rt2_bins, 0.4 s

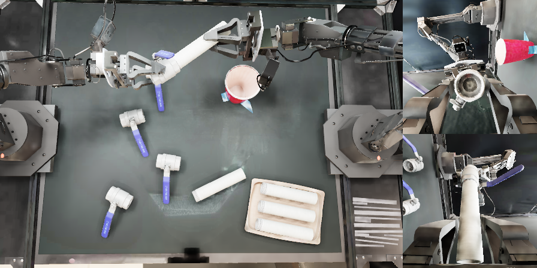R 190 -32 228, -11 99 -7, 7 8 99, 32. L 113 72 225, 8 -99 -7, 6 7 -100, 42. Camera -116 6 863, 15 -3 -99, 0 -100 4

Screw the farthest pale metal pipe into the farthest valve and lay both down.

0 128 131 107 96 174 112 255 134 133 105 158 83 111 255
